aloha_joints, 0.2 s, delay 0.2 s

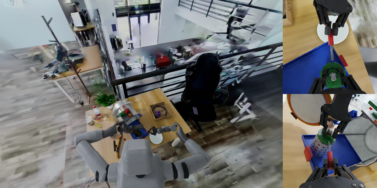R joints 27 57 -48 -92 24 -29 53, 361 -86 190, 1 94 -33, 87 16 47, 11. L joints -86 49 100 -117 -70 43 -15, 348 11 189, 10 -58 -81, -98 -17 0, 28. Camera -65 -12 1292, 65 0 -76, -2 -100 -1
[-1.500, 0.849, 1.746, -2.037, -1.215, 0.747, -0.270, 0.38, 0.470, 0.986, -0.839, -1.600, 0.427, -0.508, 0.932, 0.16]

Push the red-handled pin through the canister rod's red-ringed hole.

[-1.499, 0.849, 1.749, -2.037, -1.216, 0.750, -0.270, 0.00, 0.419, 1.012, -0.832, -1.700, 0.381, -0.437, 0.816, 0.00]
